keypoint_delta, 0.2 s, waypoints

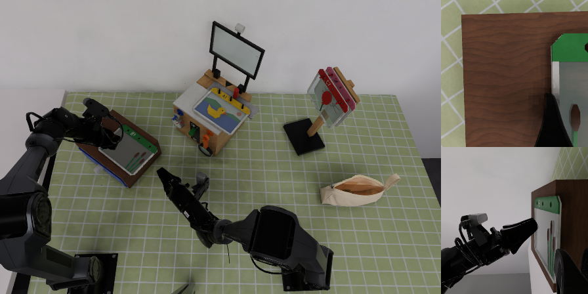R -118 740 268, -66 5 75, 3 100 -4, 14. L -283 735 385, 35 86 38, 83 -9 -56, 30. Camera 851, 7 90 44, 100 -7 0

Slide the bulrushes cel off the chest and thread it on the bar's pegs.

R479508500500500501500500501 L509501497498500499506500494
